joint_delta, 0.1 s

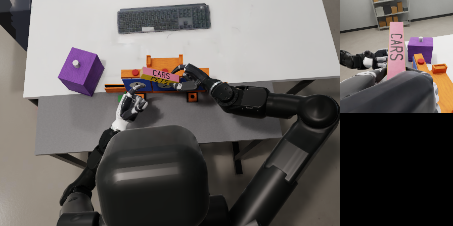R joints -93 -58 100 -22 96 8 -33, 447 -30 278, -1 96 -29, 99 -2 -13, 28, tips -22 91 167, -23 139 175, -27 102 120, -46 104 116, -64 103 111. L joints -18 21 -33 -14 -58 -5 7, 401 62 258, 10 -69 72, 99 0 -13, 56, tips -6 81 167, -6 152 177, 7 100 122, 26 105 118, 44 108 116. Camera 55 -34 1146, 31 1 -95, -2 -100 -2

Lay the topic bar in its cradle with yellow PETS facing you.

R461527521588498564561472r500500500l500500500 L508565506486510517489508t500500500i500501500m500500500
